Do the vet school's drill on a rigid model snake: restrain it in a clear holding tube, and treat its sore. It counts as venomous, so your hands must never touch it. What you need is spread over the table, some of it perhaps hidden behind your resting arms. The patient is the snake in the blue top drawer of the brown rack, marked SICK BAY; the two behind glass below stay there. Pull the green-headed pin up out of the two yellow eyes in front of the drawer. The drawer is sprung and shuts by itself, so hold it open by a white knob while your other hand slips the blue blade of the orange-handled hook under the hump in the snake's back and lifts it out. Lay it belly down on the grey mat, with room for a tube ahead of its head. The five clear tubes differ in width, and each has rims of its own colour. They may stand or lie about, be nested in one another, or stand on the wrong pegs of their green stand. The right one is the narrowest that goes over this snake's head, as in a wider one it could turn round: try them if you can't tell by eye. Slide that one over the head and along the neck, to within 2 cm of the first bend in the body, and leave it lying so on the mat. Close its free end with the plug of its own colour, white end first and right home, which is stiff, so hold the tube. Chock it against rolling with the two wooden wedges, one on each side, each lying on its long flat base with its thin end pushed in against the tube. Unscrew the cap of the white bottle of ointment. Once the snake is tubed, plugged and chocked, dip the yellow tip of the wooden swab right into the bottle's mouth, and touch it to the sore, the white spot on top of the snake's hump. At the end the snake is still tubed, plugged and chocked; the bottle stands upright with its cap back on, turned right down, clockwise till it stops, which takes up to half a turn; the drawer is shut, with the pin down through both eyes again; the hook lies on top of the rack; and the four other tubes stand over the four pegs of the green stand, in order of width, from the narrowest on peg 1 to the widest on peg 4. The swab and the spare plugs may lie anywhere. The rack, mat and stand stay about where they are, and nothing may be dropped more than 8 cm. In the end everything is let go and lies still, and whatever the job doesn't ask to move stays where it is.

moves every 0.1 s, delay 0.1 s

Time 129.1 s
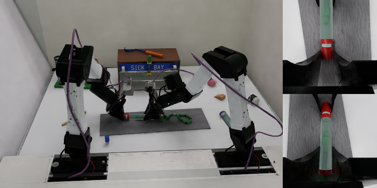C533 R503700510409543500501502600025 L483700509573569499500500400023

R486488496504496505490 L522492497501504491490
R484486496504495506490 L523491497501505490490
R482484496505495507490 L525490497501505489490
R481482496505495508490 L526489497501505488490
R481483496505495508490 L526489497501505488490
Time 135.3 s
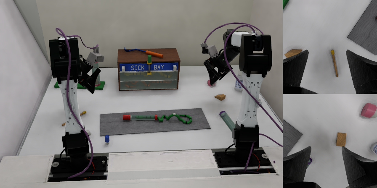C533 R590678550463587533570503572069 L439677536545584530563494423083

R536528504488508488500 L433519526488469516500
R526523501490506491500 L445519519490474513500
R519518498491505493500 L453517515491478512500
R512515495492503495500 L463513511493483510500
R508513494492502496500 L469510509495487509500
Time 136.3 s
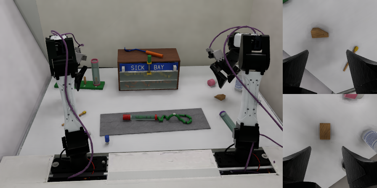C533 R602685554477593529576499565069 L419683546520593531588497452083

R502508493495501499500 L485507503497497505500
R501502496 L487507502498497504500
L491504500498498503500
R500498501 L495501500
R500498501 L498499501
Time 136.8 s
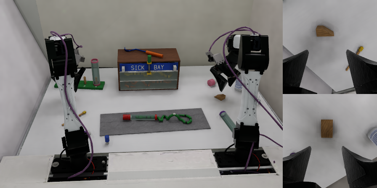C533 R603688552478595524577502564069 L415685546516594529589499455083

R499498501
R500499501
hold
hold
hold
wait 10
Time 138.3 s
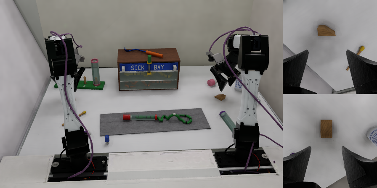C533 R603688552478595524577501564069 L414685546515595529589500455083

hold
hold
R497513501500500500488
R495526503500501500488
R494536505499501500491
R492540507
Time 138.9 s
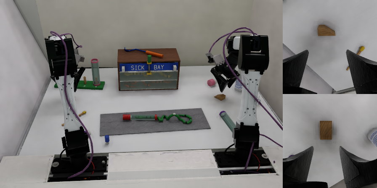C533 R603690552478594525577501563058 L414685546515595529589500455083

R494536509
R493534506
R493527504
R493522503
R493518502
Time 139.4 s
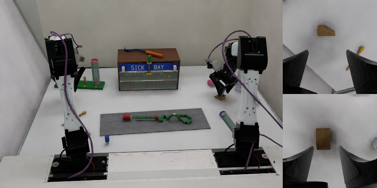C533 R603699554478594526578501562058 L415685546515594529589500455083

R494517499
R494516497497499500500
R494515496497499500500
R494514496496499500500
R494513497496499499500
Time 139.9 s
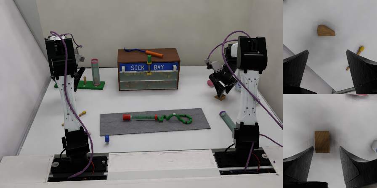C533 R602700555478594528578500562058 L415685546515594529589500455083

R495511497497499499500
R497507498
hold
R502500500
R502500500
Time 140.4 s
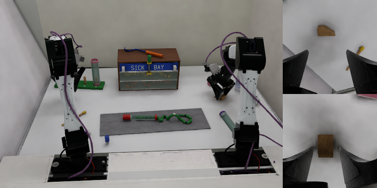C533 R600703554478594525578501563058 L415685546515594529589500455083

hold
hold
hold
hold
R501500500500500501460
R500499500500500501460
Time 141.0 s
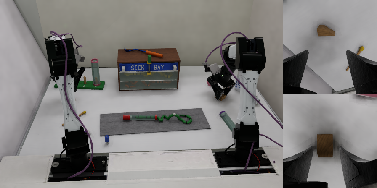C533 R601703554479595525578501563052 L415685546515594529589500455083

R500499500500500500460
R499500500500500500469
R500499500500500501469
R500499500500500501469
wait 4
R499488500
R499476500
R498465499
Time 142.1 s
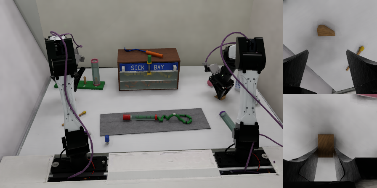C533 R601703554479595524578502563031 L415685546515594529589500455083

R497455501
R486453493501502500490
R476452484501505500490
R458451472502509500490
R444452465502511499490
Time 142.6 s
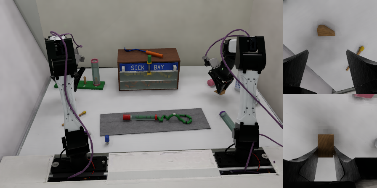C533 R597693553478595524579503561031 L415685546515594529589500455083

R434459455501515498490
R431466453500518498490
R431475451500521498490
R432481452500523498490
R434486452500525498490
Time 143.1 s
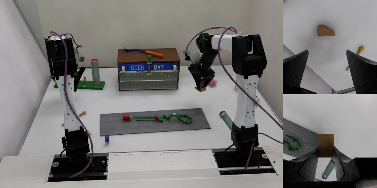C533 R567681537481595526585502553031 L415685546515594529589500455083

R434489454501526498490
R435492455502527498490
R436494456502528498490
R436497458503528498490
R434501463504528498490
